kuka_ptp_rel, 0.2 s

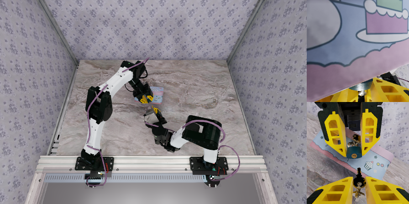R joints 69 107 30 70 58 -19, 263 -9 120, 98 19 -7, 20 -88 42, 13. L joints -28 127 115 -80 38 -36, 326 18 127, -32 -52 -80, 24 -85 46, 25. Camera -164 -8 945, 50 0 -86, 0 -100 0

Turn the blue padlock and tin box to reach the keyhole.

R: PTP_REL {A1 -0.97, A2 -0.06, A3 1.16, A4 -1.16, A5 -0.54, A6 1.00}
R: GRIP(0.0)
L: GRIP(14.2)
